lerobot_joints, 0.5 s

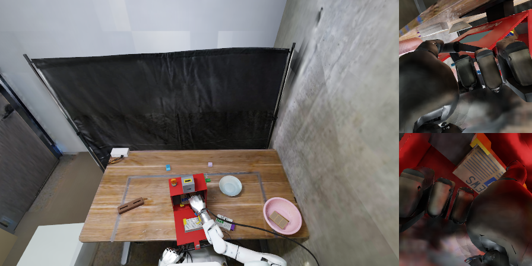R joints -44 -43 -63 -119 -80 -41 1, 510 8 126, 62 32 -72, -72 -14 -68, 85, tips -8 -110 247, -8 -211 247, 13 -140 144, 30 -147 140, 45 -146 122. L joints 110 21 6 -110 92 -20 55, 223 47 71, 53 -66 -53, 72 3 69, 13, tips -36 147 235, -37 168 234, -17 145 148, 0 151 137, 18 158 128. Camera -85 -9 1340, 71 -4 -71, -5 -100 1
{"right_j1.pos": -44.3, "right_j2.pos": -42.9, "right_j3.pos": -63.1, "right_j4.pos": -119.0, "right_j5.pos": -79.9, "right_j6.pos": -41.0, "right_j7.pos": 0.6, "right_grip.pos": 90, "right_thumb_x.pos": -7.9, "right_thumb_y.pos": -109.8, "right_thumb_z.pos": 246.7, "right_index_x.pos": -7.9, "right_index_y.pos": -211.0, "right_index_z.pos": 247.3, "right_middle_x.pos": 12.8, "right_middle_y.pos": -139.7, "right_middle_z.pos": 144.1, "right_ring_x.pos": 29.6, "right_ring_y.pos": -147.0, "right_ring_z.pos": 139.6, "right_little_x.pos": 45.1, "right_little_y.pos": -146.1, "right_little_z.pos": 122.3, "left_j1.pos": 109.8, "left_j2.pos": 21.4, "left_j3.pos": 6.2, "left_j4.pos": -110.1, "left_j5.pos": 91.9, "left_j6.pos": -20.4, "left_j7.pos": 54.9, "left_grip.pos": 13, "left_thumb_x.pos": -36.1, "left_thumb_y.pos": 146.9, "left_thumb_z.pos": 234.8, "left_index_x.pos": -36.9, "left_index_y.pos": 168.1, "left_index_z.pos": 234.3, "left_middle_x.pos": -16.7, "left_middle_y.pos": 144.8, "left_middle_z.pos": 148.4, "left_ring_x.pos": -0.1, "left_ring_y.pos": 151.2, "left_ring_z.pos": 137.4, "left_little_x.pos": 18.2, "left_little_y.pos": 158.0, "left_little_z.pos": 127.9}

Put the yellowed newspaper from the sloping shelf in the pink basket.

{"right_j1.pos": -43.5, "right_j2.pos": -41.2, "right_j3.pos": -63.1, "right_j4.pos": -115.6, "right_j5.pos": -78.3, "right_j6.pos": -39.9, "right_j7.pos": -1.5, "right_grip.pos": 92, "right_thumb_x.pos": -7.9, "right_thumb_y.pos": -110.0, "right_thumb_z.pos": 246.8, "right_index_x.pos": -7.8, "right_index_y.pos": -210.7, "right_index_z.pos": 247.3, "right_middle_x.pos": 12.8, "right_middle_y.pos": -139.7, "right_middle_z.pos": 144.1, "right_ring_x.pos": 29.5, "right_ring_y.pos": -147.0, "right_ring_z.pos": 139.6, "right_little_x.pos": 45.1, "right_little_y.pos": -146.1, "right_little_z.pos": 122.3, "left_j1.pos": 109.9, "left_j2.pos": 21.2, "left_j3.pos": 6.1, "left_j4.pos": -110.3, "left_j5.pos": 91.8, "left_j6.pos": -20.2, "left_j7.pos": 55.1, "left_grip.pos": 0, "left_thumb_x.pos": -36.1, "left_thumb_y.pos": 146.6, "left_thumb_z.pos": 234.9, "left_index_x.pos": -36.9, "left_index_y.pos": 168.3, "left_index_z.pos": 234.4, "left_middle_x.pos": -16.6, "left_middle_y.pos": 144.8, "left_middle_z.pos": 148.4, "left_ring_x.pos": -0.1, "left_ring_y.pos": 151.2, "left_ring_z.pos": 137.5, "left_little_x.pos": 18.1, "left_little_y.pos": 158.1, "left_little_z.pos": 127.8}
